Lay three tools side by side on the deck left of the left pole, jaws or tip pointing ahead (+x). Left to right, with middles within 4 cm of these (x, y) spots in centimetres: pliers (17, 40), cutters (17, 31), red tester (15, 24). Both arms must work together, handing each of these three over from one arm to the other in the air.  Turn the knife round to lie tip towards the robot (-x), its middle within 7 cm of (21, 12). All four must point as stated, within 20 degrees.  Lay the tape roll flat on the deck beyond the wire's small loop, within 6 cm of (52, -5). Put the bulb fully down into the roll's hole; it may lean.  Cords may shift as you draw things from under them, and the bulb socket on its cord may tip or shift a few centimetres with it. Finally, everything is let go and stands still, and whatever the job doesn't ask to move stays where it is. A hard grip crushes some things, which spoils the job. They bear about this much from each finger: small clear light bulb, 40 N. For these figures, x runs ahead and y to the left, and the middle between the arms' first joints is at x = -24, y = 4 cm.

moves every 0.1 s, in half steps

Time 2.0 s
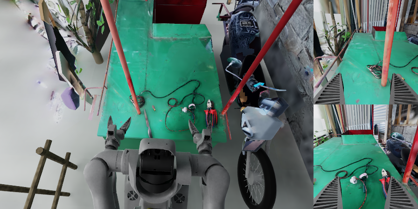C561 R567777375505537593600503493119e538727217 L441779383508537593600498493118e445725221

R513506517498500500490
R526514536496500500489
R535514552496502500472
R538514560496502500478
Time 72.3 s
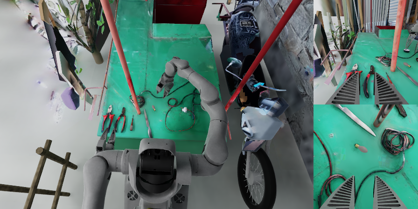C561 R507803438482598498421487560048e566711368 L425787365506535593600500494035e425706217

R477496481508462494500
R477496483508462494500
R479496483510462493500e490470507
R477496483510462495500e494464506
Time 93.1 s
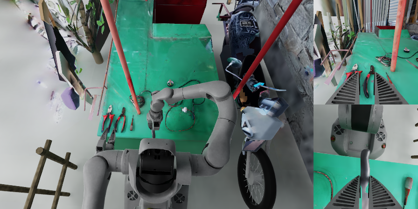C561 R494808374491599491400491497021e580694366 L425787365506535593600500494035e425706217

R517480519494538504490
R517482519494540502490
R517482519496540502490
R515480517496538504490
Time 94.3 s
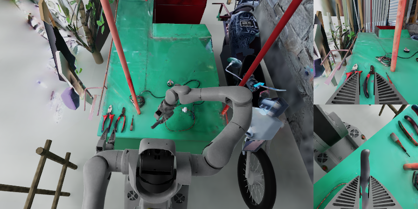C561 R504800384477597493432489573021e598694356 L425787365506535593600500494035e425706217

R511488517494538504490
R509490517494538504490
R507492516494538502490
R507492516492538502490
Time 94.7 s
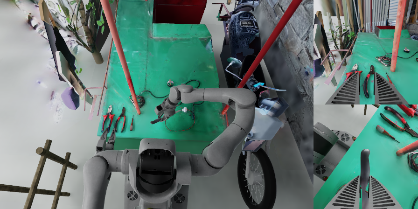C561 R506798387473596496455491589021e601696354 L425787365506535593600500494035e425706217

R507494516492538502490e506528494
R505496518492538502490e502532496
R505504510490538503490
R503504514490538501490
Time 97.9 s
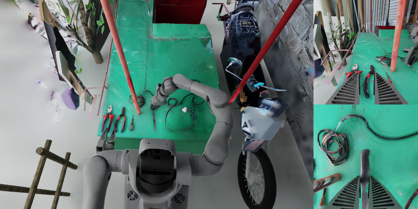C561 R492815416469595502595530509021e578716363 L425787365506535593600500494035e425706217

R496508504
R496510502
R496510502
R496510504
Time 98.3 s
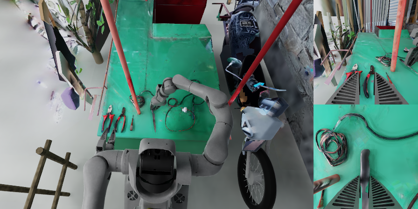C561 R492817416469595502595530509021e578717363 L425787365506535593600500494035e425706217

R498506504
R498502502
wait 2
R496498502
R496498502
hold
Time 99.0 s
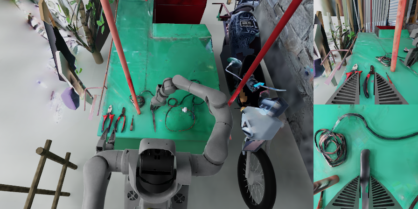C561 R492818417469595503595530509021e577717363 L425787365506535593600500494035e425706217

hold
R498500500500502500519
R498500500500502500519
R500500500500500500516
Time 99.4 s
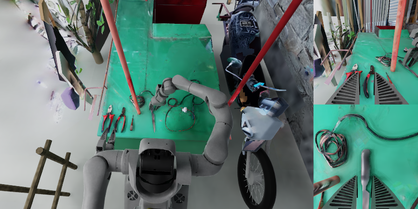C561 R491818417469595503595531509036e577717363 L425787365506535593600500494035e425706217

hold
hold
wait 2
R502490498
R504480498
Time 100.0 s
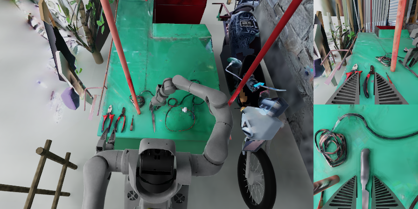C561 R492818416469595503595530508037e578717363 L425787365506535593600500494035e425706217

R506462500
R506450502
R514438503
R524430500
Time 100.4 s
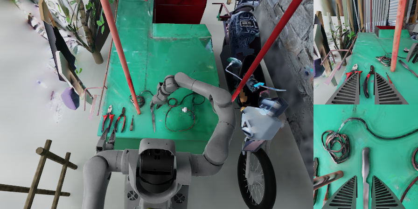C561 R495809415470595502595530508037e582712363 L425787365506535593600500494035e425706217

R524438502
R520452503
R510472503e514470499
R502486504e506476502
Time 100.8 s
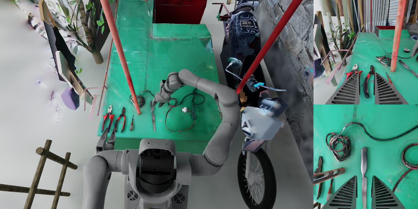C561 R498802415469595502595530508037e586707362 L425787365506535593600500494035e425706217

R498490506
R496492504
R496496502
R496496502
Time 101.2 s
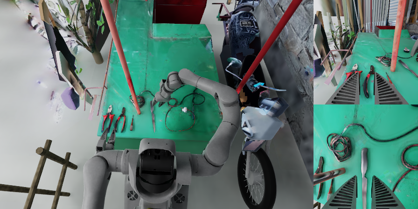C561 R498801415469595503595530509037e586706362 L425787365506535593600500494035e425706217

hold
hold
hold
hold
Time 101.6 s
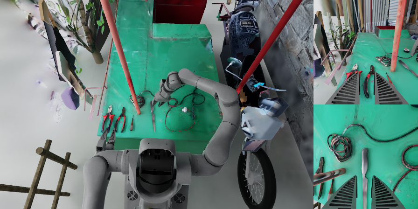C561 R498801415469595503595530509037e586706362 L425787365506535593600500494035e425706217

hold
hold
hold
hold
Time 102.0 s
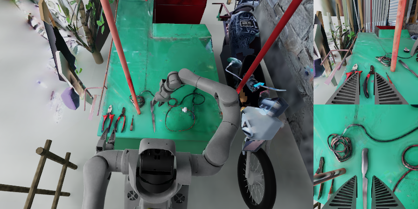C561 R498801415469595503595530509037e586706362 L425787365506535593600500494035e425706217

hold
hold
hold
hold
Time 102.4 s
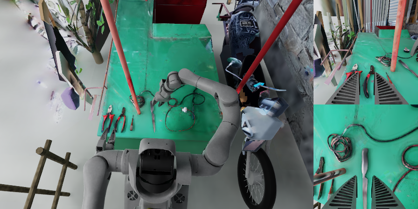C561 R498801415469595503595530509037e586706362 L425787365506535593600500494035e425706217

done
